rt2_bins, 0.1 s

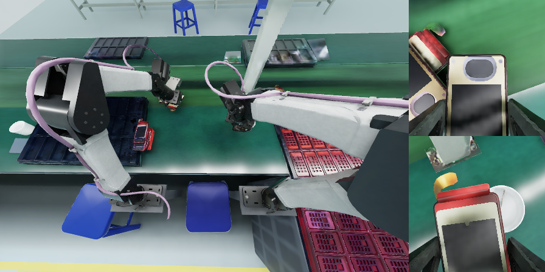R 315 -172 98, 43 -30 -86, -45 -89 8, 59. L 475 156 50, 44 -15 -88, -32 -95 0, 54. Camera 22 -20 558, 41 3 -91, 2 -100 -2

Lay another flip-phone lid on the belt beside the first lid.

0 129 140 128 127 128 132 146 125 125 128 128 128 120 147
